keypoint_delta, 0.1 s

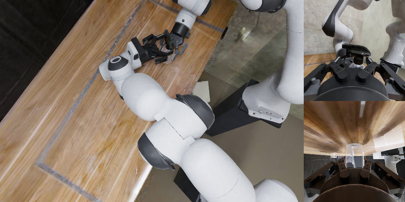R 76 888 488, -46 38 -80, 87 0 -49, 56. L 72 809 506, 89 1 46, 46 -8 -88, 85. Camera 940, 0 96 27, 100 0 0

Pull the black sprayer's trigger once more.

R500500500535500480465500520 L500499499483503530516498469
